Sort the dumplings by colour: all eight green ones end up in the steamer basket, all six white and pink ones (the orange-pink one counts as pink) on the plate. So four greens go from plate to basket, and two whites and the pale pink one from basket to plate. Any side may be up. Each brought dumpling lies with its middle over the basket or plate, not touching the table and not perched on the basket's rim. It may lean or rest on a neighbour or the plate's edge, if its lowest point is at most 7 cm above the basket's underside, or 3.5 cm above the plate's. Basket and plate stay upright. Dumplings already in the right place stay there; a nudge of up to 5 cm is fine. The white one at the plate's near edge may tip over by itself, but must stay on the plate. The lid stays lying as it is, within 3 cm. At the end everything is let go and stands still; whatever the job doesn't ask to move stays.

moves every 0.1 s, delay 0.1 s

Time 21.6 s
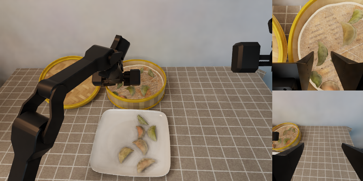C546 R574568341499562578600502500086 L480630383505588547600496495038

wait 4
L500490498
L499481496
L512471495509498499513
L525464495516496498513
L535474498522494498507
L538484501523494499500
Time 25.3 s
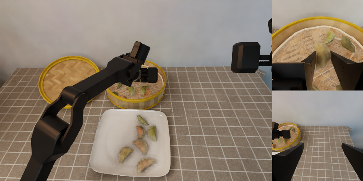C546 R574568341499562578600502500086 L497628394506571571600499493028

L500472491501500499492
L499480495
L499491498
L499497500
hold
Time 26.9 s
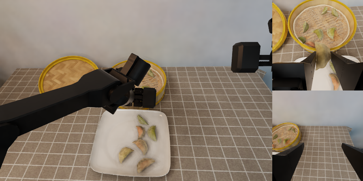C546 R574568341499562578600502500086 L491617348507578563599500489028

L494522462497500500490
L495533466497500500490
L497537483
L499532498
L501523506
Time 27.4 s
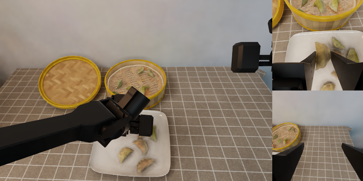C546 R574568341499562578600502500086 L489629333506581559599500489028

L501519505
L500513503
L500509502
L500504501499501501518
L500501501500500500518
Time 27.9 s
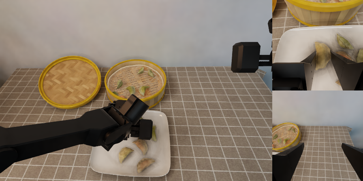C546 R574568341499562578600502500086 L489637335506580559599500489030

L500500500500500500513
hold
hold
hold
hold
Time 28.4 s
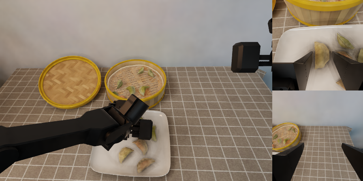C546 R574568341499562578600502500086 L488637335506581559599501489044

hold
L500492499
L500486496
L505474489498498500496
L512465483497497500500
L529468477493494499500
L542477473490492499500
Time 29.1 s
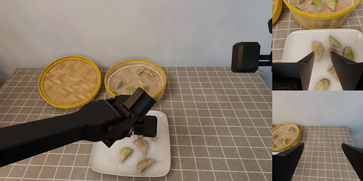C546 R574568341499562578600502500086 L493626330505582556600500491037

L544487473490491500500
L539491478491491500500
L527496485494494500500
L517497490496496500500
L507500496
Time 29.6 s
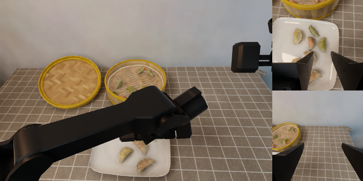C546 R574568341499562578600502500086 L511620320498589545600500505039

L502500499
hold
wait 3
L500505504500501500500
L500512508
L500522513501502500500
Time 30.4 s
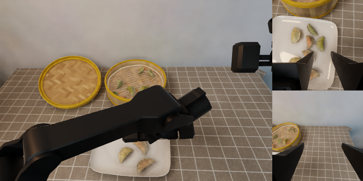C546 R574568341499562578600502500086 L512622320498590544600500505039

L500529516
L499530514
L499525510
L500519507
L501516505
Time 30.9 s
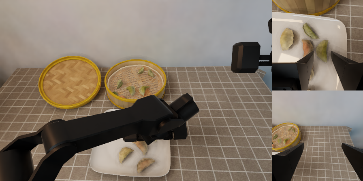C546 R574568341499562578600502500086 L511634326498589545600500504039

L500510503
L499507502
L500502501500501500492
L501501500500500500492
L500501500500500500485
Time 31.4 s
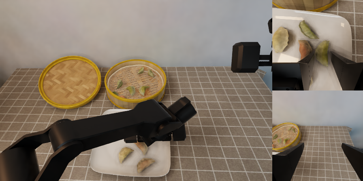C546 R574568341499562578600502500086 L511638327499589545600500503031

L500500500500500500485
L500492498500500500485
L500484497500500500486
L500471495500500500492
L500462493500500500492
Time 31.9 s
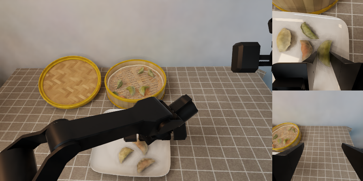C546 R574568341499562578600502500086 L511634326498590545600500503024

L499467493500500499492
L499478495
L499491498
L501496499
hold
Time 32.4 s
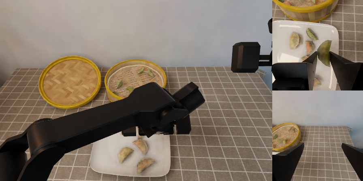C546 R574568341499562578600502500086 L512623324499589545600500503024

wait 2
L497498508501501500490
L495496516502502500490
L488492535503505500490
L484489549505508500490
L480487561506510500490
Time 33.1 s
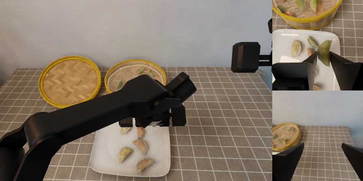C546 R574568341499562578600502500086 L509621334501588547600499499024

L479488563506511500490
L479489564506511499490
L478490565506511499490
L480493560505510499490
L482495555505510499490
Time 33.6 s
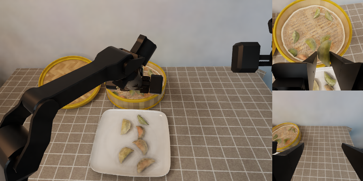C546 R574568341499562578600502500086 L498616366512584554598498480023

L485504551505509499490
L488511549505508499490
L492519535503505500490
L497524521
L501522510
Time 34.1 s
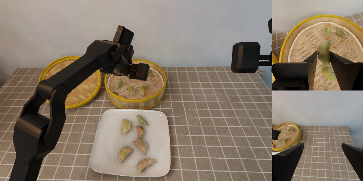C546 R574568341499562578600502500086 L491621388520580557595498468023

L501519506
L501513503
L502508501
L500504501500501500518
L500502500500501500518
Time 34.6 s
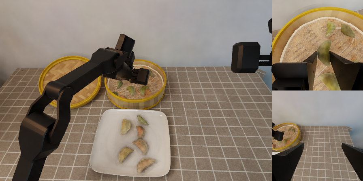C546 R574568341499562578600502500086 L492628390520580557595498468025

L500501500500500500514
hold
hold
hold
hold
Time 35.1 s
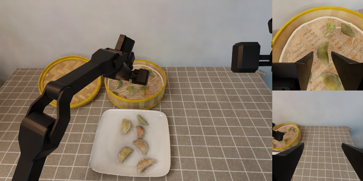C546 R574568341499562578600502500086 L492629390521580556595498468041

hold
R494504500498499500460 L499491497
R488508500496497500460 L498482495
R474519500492494499464 L486469484499499500500
R464526499490492499485 L475461473
R455532498487490498506 L461467463498497501500
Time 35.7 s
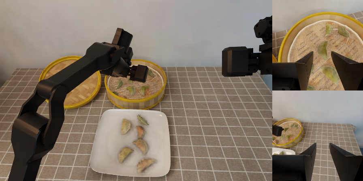C546 R566573341495568573600501506032 L488620386520580556595498468041

R453535499486489498500 L452476458497496502500
R451536498486488497500 L447483455497495502500
R452535499486489496500 L448483455498495501500
R451534498486489495500 L447483455497495501500
R451534498487488494500 L447483455497496501500
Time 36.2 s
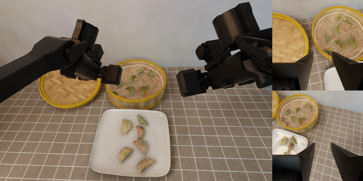C546 R542591340487584553597499525035 L464606365514583555597499477041

R451535498487488494500 L447483455497496501500
R452534499487488494500 L448484455497496501500
R451534498487488493500 L447483455497495501500
R451534498488488492500 L447482455498495501500
R455531498490489492500 L452484458498496501500
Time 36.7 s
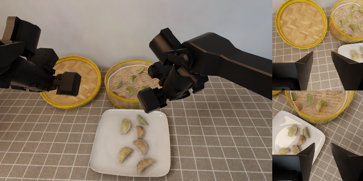C546 R515611339490596527588496547035 L434595341508585551599499486041

R461527499491490493500 L456485462498497501500
R473518499494493495500 L469490473498498501500
R483512499496496497500 L480493483499499501500
R492505500 L493496493
R497501501 L498499498
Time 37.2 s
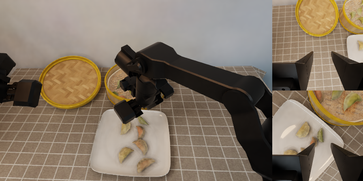C546 R503620338495598517582495556035 L420590328505587549599500490041

hold
hold
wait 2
R499509501498501500500
R499518504496503500500
R498529505496503500500
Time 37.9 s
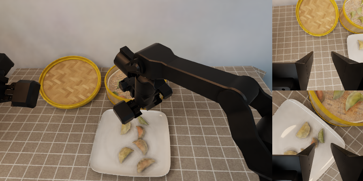C546 R503623339496599514583496555035 L420590329506587549599500489041

R498534505497503500500
R498530504
R498525503
R499515502
R500509501
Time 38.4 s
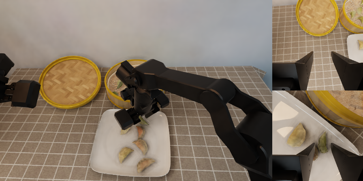C546 R502635340496599512585497553035 L420590329506587549599500489041

R500504501500500500492
R500502500500500500492
R500501500500500500485
R499500500500500500486
R500492500500500500487
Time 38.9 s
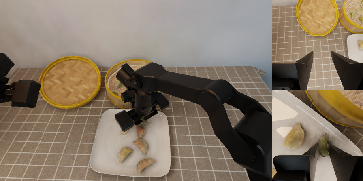C546 R502637340496599511585497553019 L420590329506587549599500489041

R501485499500500500489
R501472498501500500493
R501462498501500500493
R501468498500500500493
R501479498
